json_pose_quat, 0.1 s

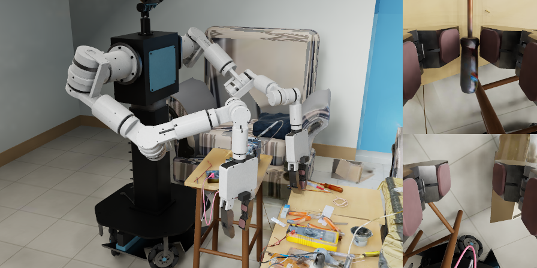R 592 -333 72, -1 0 -100, -41 -91 1, 61. L 694 171 23, 15 -9 -98, -19 -98 6, 22. Base. Camera 1109 -1624 956, -43 84 -34, 89 46 0
{"right": {"position": [0.592, -0.333, 0.072], "rotation": [0.003, 0.978, -0.209, -0.002], "gripper": 0.061}, "left": {"position": [0.694, 0.171, 0.023], "rotation": [0.038, 0.992, -0.092, 0.079], "gripper": 0.022}, "base": [0.000, 0.000, 0.000]}

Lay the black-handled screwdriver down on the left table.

{"right": {"rotation": [0.003, 0.978, -0.209, -0.003], "gripper": 0.063}, "left": {"position": [0.695, 0.172, 0.016], "rotation": [0.036, 0.992, -0.092, 0.080]}, "base": [0.000, 0.000, 0.001]}
